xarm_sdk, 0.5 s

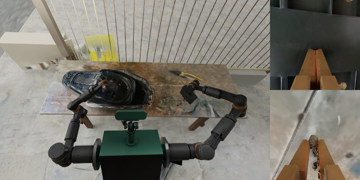R 468 -486 39, 1 0 -100, -88 -47 -1, 8. L 561 168 111, 33 -11 -94, -30 -95 0, 0. Camera -139 6 1196, 53 -4 -85, -3 -100 2
right.set_servo_cartesian([468.2, -486.5, 38.8, -179.6, -0.1, -62.0])
right.set_gripper_position(89)
left.set_servo_cartesian([561.2, 167.5, 111.1, 179.7, -20.3, -17.2])
left.set_gripper_position(0)

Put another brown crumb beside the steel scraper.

right.set_servo_cartesian([467.4, -486.8, 20.8, -179.7, 0.0, -62.0])
right.set_gripper_position(0)
